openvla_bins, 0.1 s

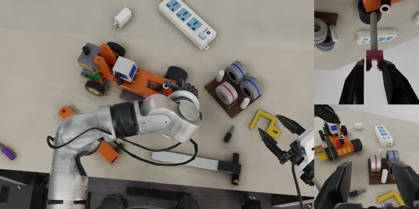R 244 46 802, -60 -67 44, 79 -58 20, 47. L 58 -42 830, 11 -46 88, -86 -49 -15, 19. Camera 935, 0 -32 -95

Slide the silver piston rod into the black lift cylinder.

128 128 128 128 128 128 150 127 127 130 129 126 129 13
